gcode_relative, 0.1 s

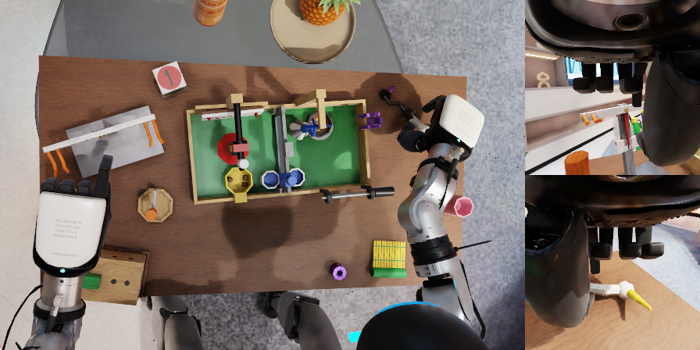R 399 -279 178, 17 -16 -97, -76 60 -24, 33, tips -30 -73 205, -29 -122 216, -11 -72 124, 12 -75 124, 33 -86 130. L 281 296 305, 67 -18 -72, 70 -16 70, 43, tips 3 73 201, 4 134 209, 10 76 122, 32 81 120, 54 87 122. Camera 314 189 1016, -4 -18 -98, 3 -98 18

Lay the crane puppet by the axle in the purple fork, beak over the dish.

T1 G91 G1 X0.7 Y-0.7 Z-2.4 A0.0 B0.0 C0.0 S40.6
T2 G91 G1 X0.0 Y0.0 Z0.0 A0.0 B0.0 C0.0 S49.0
